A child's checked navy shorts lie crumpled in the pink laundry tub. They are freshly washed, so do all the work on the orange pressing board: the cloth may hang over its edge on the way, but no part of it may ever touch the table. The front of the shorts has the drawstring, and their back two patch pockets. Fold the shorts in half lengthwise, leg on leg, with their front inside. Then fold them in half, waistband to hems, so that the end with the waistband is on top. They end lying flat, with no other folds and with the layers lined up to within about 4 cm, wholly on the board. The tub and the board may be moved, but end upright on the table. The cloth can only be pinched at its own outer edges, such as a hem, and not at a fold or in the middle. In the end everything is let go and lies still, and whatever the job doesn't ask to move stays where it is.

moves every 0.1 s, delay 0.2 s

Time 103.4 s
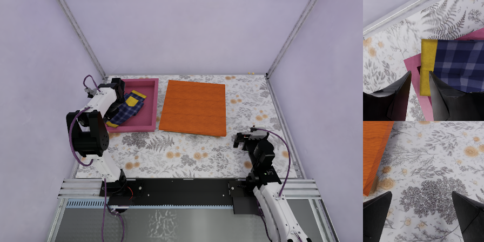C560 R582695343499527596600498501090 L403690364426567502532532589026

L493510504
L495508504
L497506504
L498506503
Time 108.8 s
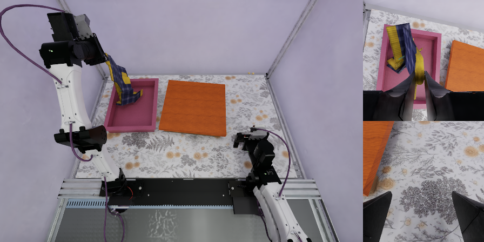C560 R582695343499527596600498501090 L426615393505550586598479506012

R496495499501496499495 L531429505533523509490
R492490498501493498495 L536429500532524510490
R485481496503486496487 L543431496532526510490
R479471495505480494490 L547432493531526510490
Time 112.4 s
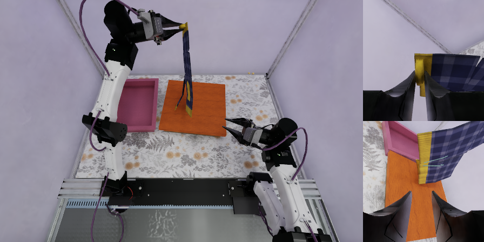C560 R543647334405502530521433571029 L503586392599486509517575436012

R497490497502497500500 L502486488505502499490
R497491497502497500500 L502486488505502499490
R498493498 L502487489505502499490
R498495498 L501492493503501499490
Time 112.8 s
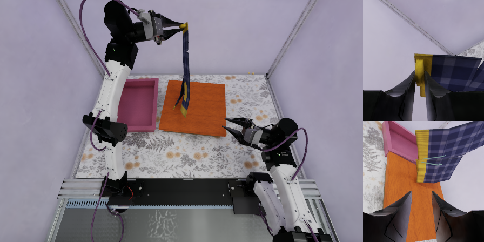C560 R542646333404501529520431570029 L503584390599485508516576438012

R499497499 L500497497
hold
hold
hold
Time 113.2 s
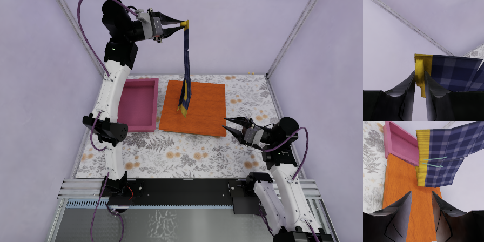C560 R542644333404501527518430569029 L504582389599484506516579440012

hold
hold
L499496497
L499495496
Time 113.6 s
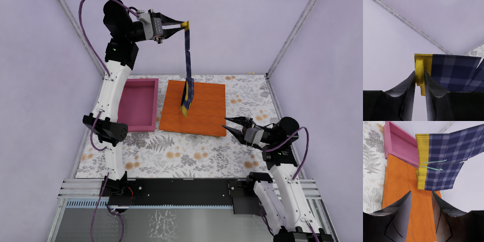C560 R542644333404501527519430569029 L504583390599485506516578439012

L499495496
L498495496
L499496498
hold
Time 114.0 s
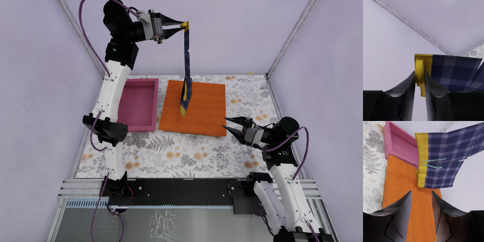C560 R542644333404501527519430569029 L504582389599485506516578440012

L500502502
L500502503
L500502503
L501502503
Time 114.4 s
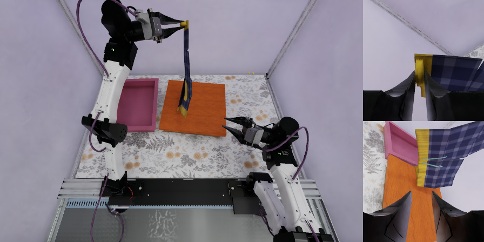C560 R542644333404501527519430569029 L503582388599484506516579440012

L501502502
L501502502
L500502503
L500502503
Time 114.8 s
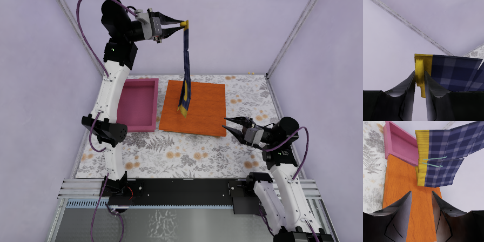C560 R542644333404501527519430569029 L503582388599484506516578440012

L500502503
L501502502
L501503503
L501503503
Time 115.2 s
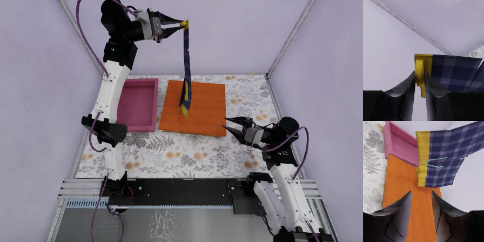C560 R542644333404501527519430569029 L503581388599484506516578440012

L500503503
L500503503
L500503503
L501503503
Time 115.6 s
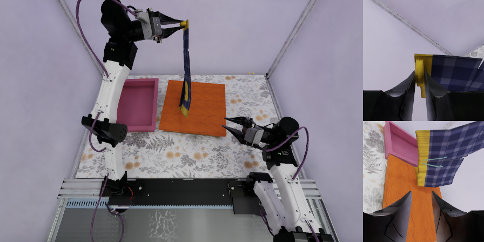C560 R542644333404501527519430569029 L503581388599484506516578440012

L501503502
L501503502
L500502502
L500502502
L500502502
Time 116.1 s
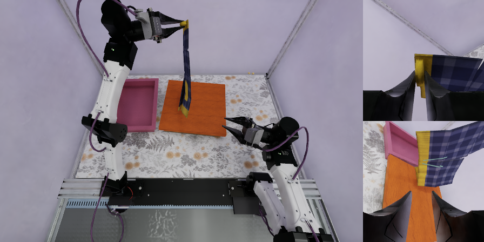C560 R542644333404501527519430569029 L503581388599484506516578440012

hold
hold
hold
hold
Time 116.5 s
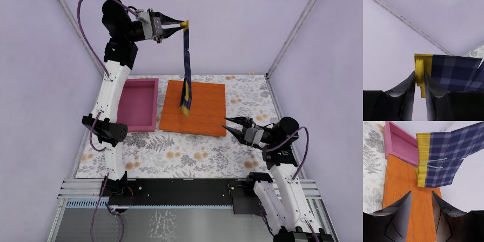C560 R542644333404501527519430569029 L504582389599484507516578439012

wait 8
R493502502500497500500
R486502505500494501500
R473503509501490502500
R465502515504488503500
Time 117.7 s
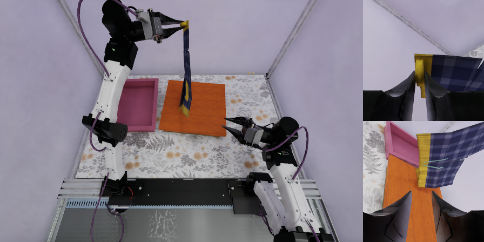C560 R540645333403501523516431571029 L504582389599484507516578439012

R469499515505491504500
R468498517507492505500
R471493516508494506500
R470491512509494506500
